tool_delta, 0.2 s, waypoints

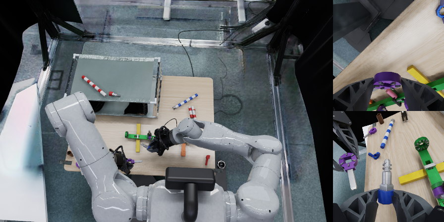R -80 1186 297, -75 64 -13, 17 38 91, 20. L -177 1184 229, 39 91 15, -66 17 73, 34. Camera 1304, 0 92 38, 100 0 0

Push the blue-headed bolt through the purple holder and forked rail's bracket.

R500500500500500500487 L476515486518479462487
